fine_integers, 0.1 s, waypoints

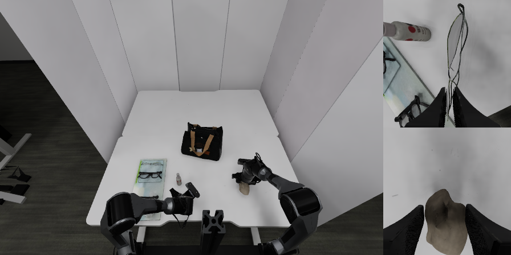R 311 -235 80, 14 -3 -99, -14 -99 1, 51. L 209 117 83, 42 23 -88, -64 -61 -47, 8. Camera -126 27 973, 69 2 -72, 1 -100 -2
31099,-23486,7965,31035,-2169,2190,5097,20945,11688,8252,-24724,11100,-4172,772

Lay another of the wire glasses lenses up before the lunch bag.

31183,-23495,7984,30984,-2208,2201,4076,24626,7214,8173,-22771,12497,-5092,124
